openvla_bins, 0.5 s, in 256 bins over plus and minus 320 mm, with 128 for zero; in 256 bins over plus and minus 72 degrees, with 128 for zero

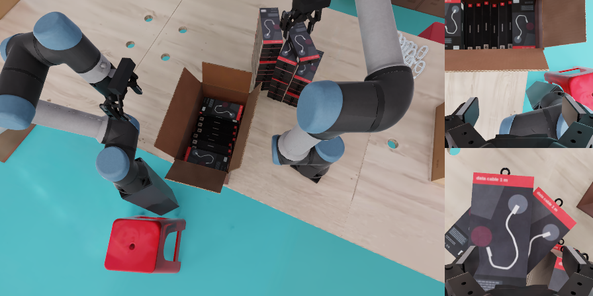R 278 -420 960, 7 54 84, -95 29 -11, 85. L -267 -129 781, 26 39 88, -27 91 -33, 85. Camera 1122, -1 -35 -94

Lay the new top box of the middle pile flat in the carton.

128 128 128 128 128 127 255 128 128 128 128 128 128 255
